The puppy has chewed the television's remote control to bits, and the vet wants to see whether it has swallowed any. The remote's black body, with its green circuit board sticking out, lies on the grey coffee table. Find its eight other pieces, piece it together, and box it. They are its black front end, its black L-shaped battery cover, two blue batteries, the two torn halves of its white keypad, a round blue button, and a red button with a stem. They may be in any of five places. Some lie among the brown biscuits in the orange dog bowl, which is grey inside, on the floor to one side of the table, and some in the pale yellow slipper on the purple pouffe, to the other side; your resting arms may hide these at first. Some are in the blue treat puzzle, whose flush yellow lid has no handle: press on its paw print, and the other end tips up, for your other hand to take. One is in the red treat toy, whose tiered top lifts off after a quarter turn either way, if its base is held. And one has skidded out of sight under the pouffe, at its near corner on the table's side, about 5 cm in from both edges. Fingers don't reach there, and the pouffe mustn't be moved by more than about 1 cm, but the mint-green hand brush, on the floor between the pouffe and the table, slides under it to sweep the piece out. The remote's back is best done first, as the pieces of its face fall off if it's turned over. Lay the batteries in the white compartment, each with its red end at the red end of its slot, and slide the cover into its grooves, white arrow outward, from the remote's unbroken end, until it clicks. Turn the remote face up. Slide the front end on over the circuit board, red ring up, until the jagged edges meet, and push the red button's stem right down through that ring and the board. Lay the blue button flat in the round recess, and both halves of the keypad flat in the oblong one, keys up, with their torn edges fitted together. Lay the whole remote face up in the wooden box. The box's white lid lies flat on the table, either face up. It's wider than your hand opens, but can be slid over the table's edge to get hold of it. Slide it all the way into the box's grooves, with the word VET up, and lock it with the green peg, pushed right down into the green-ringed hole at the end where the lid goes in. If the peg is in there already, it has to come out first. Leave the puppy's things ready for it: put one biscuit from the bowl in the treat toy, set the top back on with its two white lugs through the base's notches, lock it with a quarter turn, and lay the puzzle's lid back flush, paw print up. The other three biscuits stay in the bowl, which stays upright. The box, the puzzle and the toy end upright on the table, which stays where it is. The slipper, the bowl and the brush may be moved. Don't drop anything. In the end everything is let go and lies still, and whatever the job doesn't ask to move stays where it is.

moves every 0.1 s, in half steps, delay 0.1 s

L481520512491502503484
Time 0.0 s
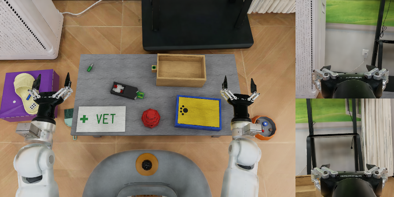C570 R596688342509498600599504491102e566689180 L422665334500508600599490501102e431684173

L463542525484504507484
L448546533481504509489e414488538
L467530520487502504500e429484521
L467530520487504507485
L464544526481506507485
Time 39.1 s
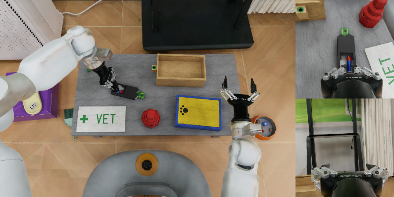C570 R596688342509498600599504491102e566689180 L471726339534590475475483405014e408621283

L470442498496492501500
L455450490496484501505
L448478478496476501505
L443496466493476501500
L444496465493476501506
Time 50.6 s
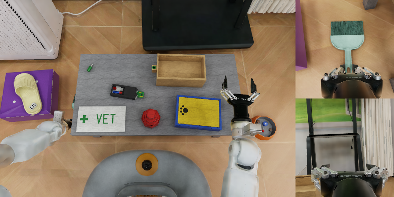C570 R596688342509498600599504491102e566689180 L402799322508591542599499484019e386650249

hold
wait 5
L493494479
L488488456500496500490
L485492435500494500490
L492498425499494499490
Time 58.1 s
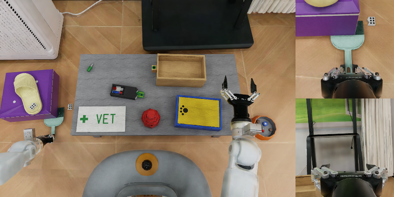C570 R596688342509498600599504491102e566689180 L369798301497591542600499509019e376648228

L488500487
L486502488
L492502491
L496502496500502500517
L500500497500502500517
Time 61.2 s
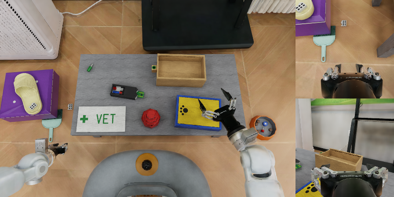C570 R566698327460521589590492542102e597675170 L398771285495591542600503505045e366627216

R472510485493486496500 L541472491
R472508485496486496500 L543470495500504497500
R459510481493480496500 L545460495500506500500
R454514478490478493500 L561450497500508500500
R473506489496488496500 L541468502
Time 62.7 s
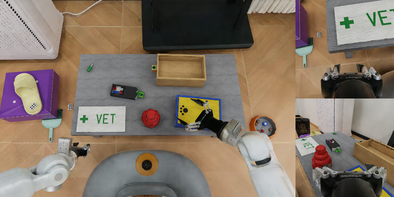C570 R539707313431543558561493579097e614668183 L432745282501591541599503490048e366624216

R458514479493478493500 L562446510501512499500
R472508488496486496500 L542462510501508499500
R473510489496488496500 L542462510501506499500e503516500
R464514482492482494500 L549456508501508499500e506522503
R457514478490478493500 L565448507502510496500
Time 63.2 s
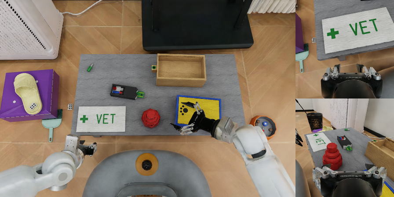C570 R531710308425550545549495587097e617668191 L443735283504591541599503484048e366626218

R475508491496486496500 L538466505501506499500
R473510489496486496500 L542464512501508499500
R465516481493482493500 L551458513501510499500
R457514478492478494500 L565446519504512499500
R473506489496486496500 L539466512503508500500
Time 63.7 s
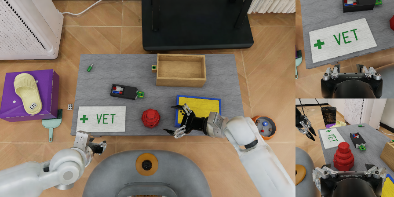C570 R522713303422556529534499594097e619669200 L455726284507591540597502477048e368632222

R493502501 L542468515503510497500
L549464517501512499500
L564454524503514497500
L564456527503514497500
L564458530504514496500e525514564
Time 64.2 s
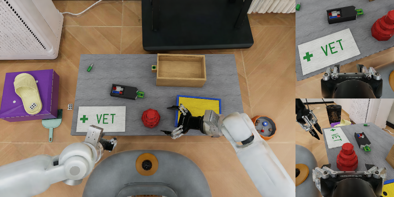C570 R519714303422557525530499595097e619670204 L468718286512591539594501467048e373639230

L564460533504516496500e527504571
L535476522503510500500
L535478522503510500500
L549476525501514499500
L561468535504516499500e532484574
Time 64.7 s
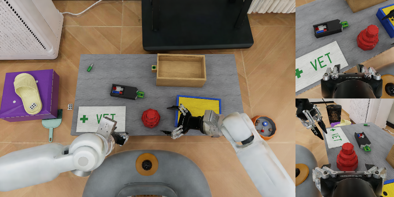C570 R519714303422557525530499595097e619670204 L481711291519590539590500456048e379642243

L536478529504510499500e518468560
Re508492506 L536480526503510500500
Re508492506 L549478528501514499500
L557472534503516497500e532476560
L536480526503510497500e520462550
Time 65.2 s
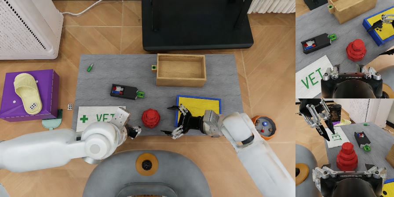C570 R520714303422557525530499595097e620669204 L494706297525589537584498446048e385639257

L528484523503508500500
L529486519503508500500
L531484518503508500500
L522486515501506499500e515456536
L519488515501506499500e510444534
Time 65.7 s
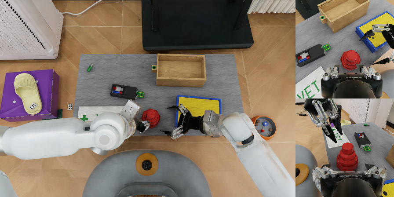C570 R519714303422557525530499595097e620669204 L502702302529589536580498440048e390634266

L508492514
L511494509501504501500
L513492507e509460521
Re508492506 L513492507500504500500e509450524
Re508490506 L508492512
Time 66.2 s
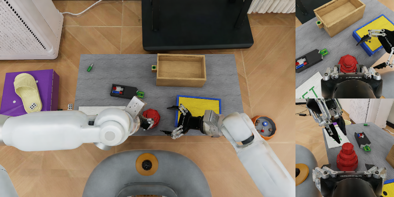C570 R519714303422557525530499595097e620669204 L506701304531588536578498437048e393625271

L504496507
L503498503e503474509
Le500474506
hold
hold
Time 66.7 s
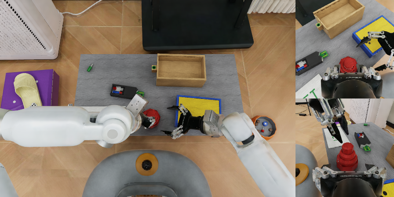C570 R520714303422557525530499595097e621668206 L507700305531588536577499437048e395620274

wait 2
R481520507496502490500 L506518503500502500500
R463536513493502481500 L510538504
R463520508496498487500 L506536500
R469516508497498491500 L503532500e511484512
R474524508496500490500 L504530504e511478514
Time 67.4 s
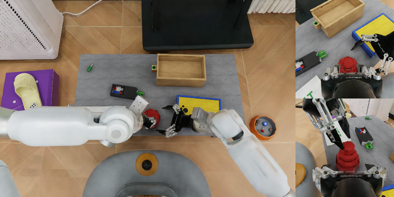C570 R514719304428565523530499595097e618671211 L509705305531588535577498436048e396622275

R472526508496502490500 L498530507
R481518507499502493500 L498520504
R484514504e495502518 L500512500
R490516504e498498516 L500506500e504474507
R494516503 Le505468509
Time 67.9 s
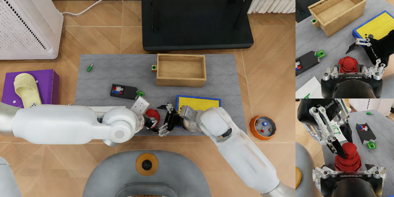C570 R509724306432570523531499595097e614674217 L509710306531588535577498436048e398620277

R494514503 L496500501
R491514503
R490514504499500499500
R493512504 Le503476506
R497508503499500499460 L500500500501500499460e503476506
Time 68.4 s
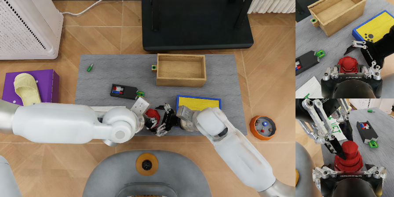C570 R507727307432570523531499595097e613674218 L509710306531588535577498436048e399616279

R500506500499500499460 L500498500501502499460
R500502500500500500460 L499500499500500500462
R500502500500500500460 L499500499500500500465
R500502500500500500460 L500500500500500500464
R500502500500500500460 L500500500500500500464
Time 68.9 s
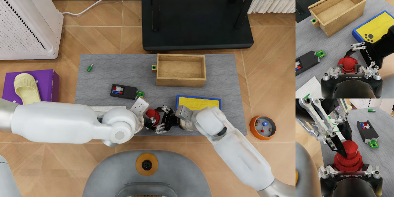C570 R507727307432570522531500595078e613675219 L509710306531588536577499436036e400614279

hold
hold
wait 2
L501500499499516499490
L501500499499532499490
L499500499499538499490
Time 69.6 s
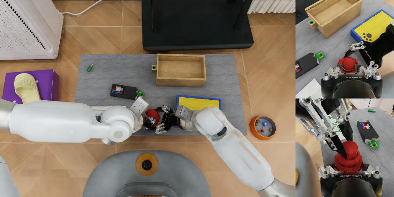C570 R507727307432570522531500595078e613675219 L509710306534588533571499430036e399612279

L499500499500538500490e494448497
L499500499500538500490e506440503
L499502499499538501490
L499502499499538501490
L499500499500538500490e520448509
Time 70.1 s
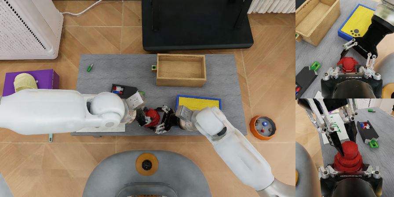C570 R507727307432570522531500595078e613675219 L509710306544588519542498409036e397601277

L499500499500538500490e528442512
L497500497499538501490
L499500499499538501490
L499502499500538500490
L499502499500538500490
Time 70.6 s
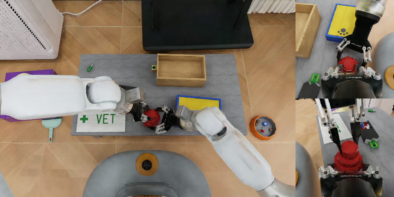C570 R507727307432570522531500595078e613675219 L509710305548588502507499400036e403592280

L499502499500538500490e535478516
L500500500500538500490e535482516
L499500499499538501490
L500500500499538501490
L500502500500538500490
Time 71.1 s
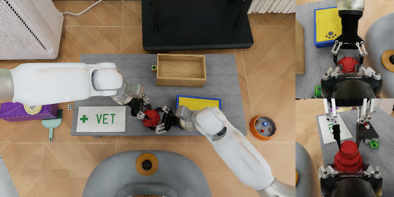C570 R507727306432570522531500595078e613675219 L509710305546588486472499404036e411588284

L500502500500538500490
L500502500500538500490
L500502500500540500490e529516516
L500502500500538500490e526522516
L503500500497520500490
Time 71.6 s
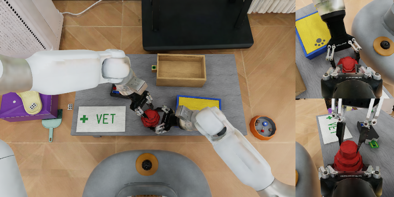C570 R507727306432570522531500595078e613675219 L508710305538588471440499420036e419588288

hold
hold
hold
L501488499
L501476499
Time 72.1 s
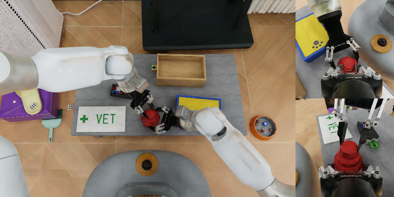C570 R507727306432570522531500595078e613675219 L508710305536588468436498423036e420589289

L501478499
L500480500
L498480504
L500478506
L501482504
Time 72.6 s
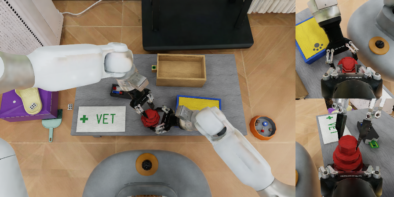C570 R507727306432570522531500595078e613675219 L508705304536587467435498424036e420587288

L501482504
Re510492507 L500482506
Re511490509 L500482506
R503500500500500500517 L501488504
R501500501500500500517 L500494503
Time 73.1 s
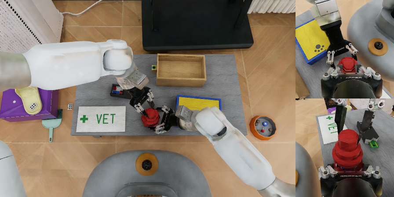C570 R507727307432570522531500595078e614674220 L509702304536588467435498424036e419585287

R500500500500500500515 L500496503e490506498
R493494496499498501505 L498496504
R494492497
R494492500
R497496500
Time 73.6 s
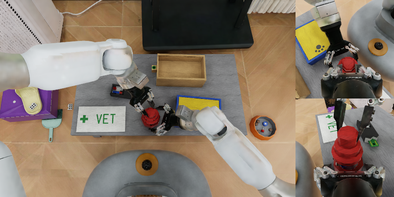C570 R507728307433571522531500595094e614673220 L509701304536588467435498424036e418586287

hold
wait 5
R511482497 L485500525
R524464494 L468502550
R533456497501502499500 L459502570
R521472496 L471504547
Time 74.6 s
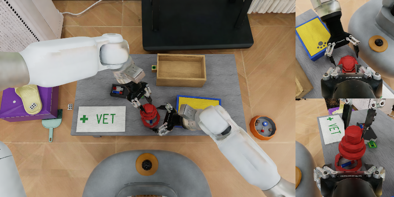C570 R510723306433571522531500595094e617671220 L505701310536587467435498424036e418587287

R513482505497508500481 L472502546
R512484513493514501481 L465502553
R515478519494516500486e557428548 L459502570e497528506
R511486514496510498500e558424552 L472504546e498524504
R518496519495512491478 L494500520
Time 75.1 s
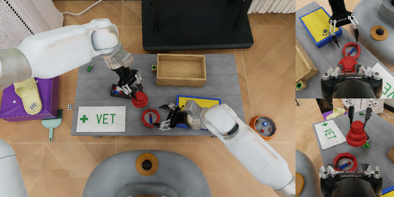C570 R513717308434571525540505592076e623663223 L496701323536588468435498424036e418591288

R508494526487522495478
R516496523489524488471
R510494513490524487482
R503496494490522484489
R499496487491524481500
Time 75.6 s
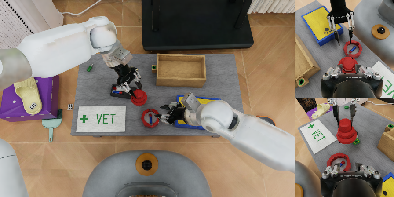C570 R516716312445578530560512579042e631642241 L496702325536588468436498423036e418592288

R495496474491524479500
R487494466491524479500
R486494477495512489500
R486494480496510490500
R496500482493516487500e473486547
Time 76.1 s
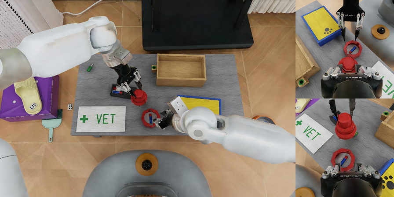C570 R516716306465588532576507565041e627635255 L496701325536588468436498423036e418592288

R482494476495512491500e469476554
R495496491500506492500
R495498491500504494500
R495500489497508494500e478478535
R492498486496510493500e472472543
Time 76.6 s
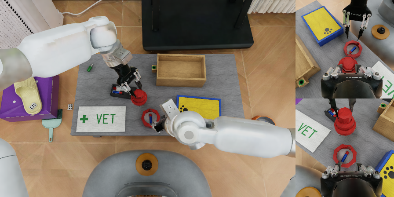C570 R515716302475592531583503556041e622633263 L496701325536588468436498423036e418592288

R496496490497508491500
R495498489497508491500
R495500491499506496500
R493498496e490480518
R499500501e495478513
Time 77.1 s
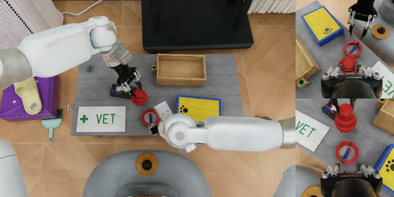C570 R514716299482594530586500550041e616630271 L496701325536588468436498423036e418592288

hold
hold
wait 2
R496500507501512499494
R491502514503526500494
R484502512501528501491
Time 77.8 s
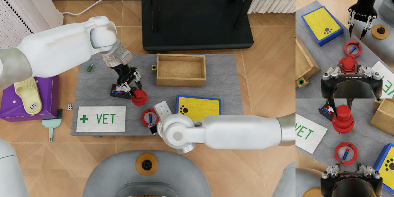C570 R514716300485594532589499545038e614628273 L496701325536588468436498423036e418592288

R486504511501528501494
R486502514503526503490e464498529
R487502510501524501493e465490530
R494500511503518497495
R491502511503518500493
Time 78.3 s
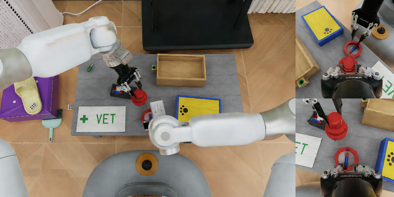C570 R511716303492593537598499522025e606630279 L496701325536588468436498423036e418592288

R491502511501522501494
R493502510500520500500e468476528
R493502504500510500500e478468524
R501496510
R503500503
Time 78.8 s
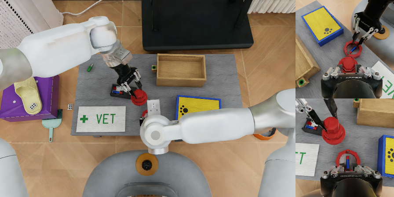C570 R509717305497592538600499508020e600629283 L496701325536588468436498423036e418592288

hold
hold
R501518504
R501530507
R501536504
R500526500e487480512
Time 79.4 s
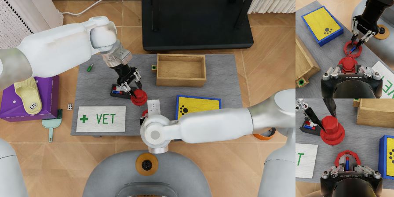C570 R509720306497592539600499508020e599629283 L496701325536588468436498423036e418592288

R500522500e485472517
R504514507
R503516506
R500516503
R500516500e488486508
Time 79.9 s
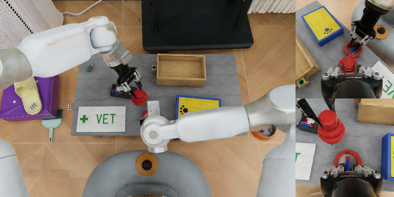C570 R509725307497592538600499508020e597627285 L496701325536588468436498423036e418592288

R500516500e487482510
R503510506
R503506503500500500480
R500502500500500500480
R500502500500500500489
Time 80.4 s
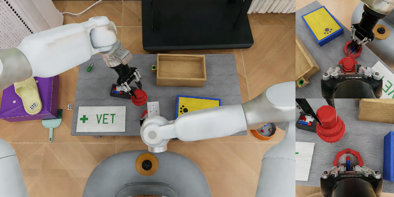C570 R509728307497592538600500508011e595625287 L496701325536588468436498423036e417592288

R501502501500500500490
R500500500500500500490
R500500500500500500490
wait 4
L485504476
L469508450
L456510434501498501490
Re491484508 L473506454
R500480500e493470510 L474502453
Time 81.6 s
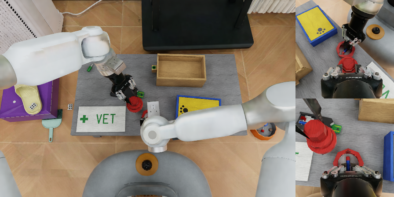C570 R509728307497592538600500508011e595625287 L491703316536588469436499423036e409590283

R499460501501498499490 L466502447e446500466
R494446503503496500490 L456504434e435504457
R494464503 L481500457
R488478511500490500490 L480496458
R481482515500482497490e487464510 L467496451
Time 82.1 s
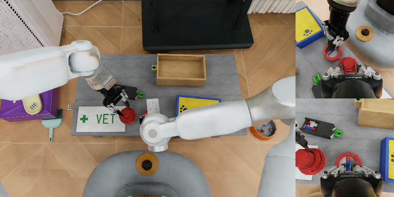C570 R508720308497592539599499511011e595618288 L484703304536588469436499423036e399589276

R477478525503480500490e486458511 L458496435
R484484521503486500490 L472498450
R487486521503486497490 L473496451
R477486522503478497490 L465494445
R472484526503476497490 L459494434499502499490e446510441
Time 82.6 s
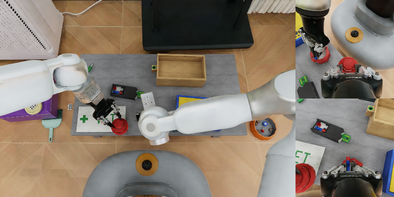C570 R503717312492592539596497527011e593612289 L476702292536588469436499423036e389588267

R484488518501486499490 L474496456e464512460
R477486525501480499490 L492498480
R467486532503468497490
R466486540506468497490
R469492535504470496490
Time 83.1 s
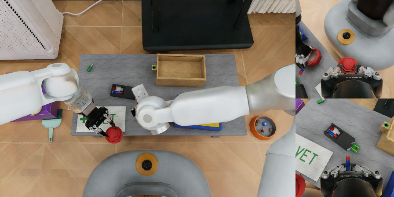C570 R496714318484591537587495549011e590607291 L471702284536587468435499424036e383589260

R467496537504466496490e481488507
R462496542504464496490e477482508
R464498540503468497490
R464496540503470497490
R469502537503472497490
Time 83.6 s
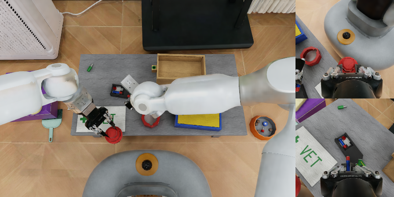C570 R486714326476591533567491573011e585603293 L471702284536587468435499424036e383589260

R469504537503472497490e450458512
R467514537504468496490e439454511
R469514546507464493490
R484510529503480497490
R485510525503482497490
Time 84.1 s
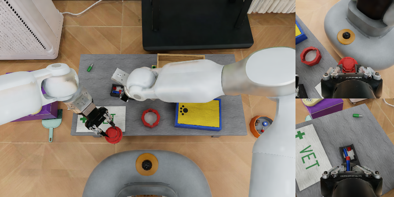C570 R478716334469591528543487589010e574598295 L471702284536587468435499424036e383589260

R480514522503476497490e457482505
R478514524501480499490e455482505
R492506521503488497490
R492504518501490499490
R487504512501488499490
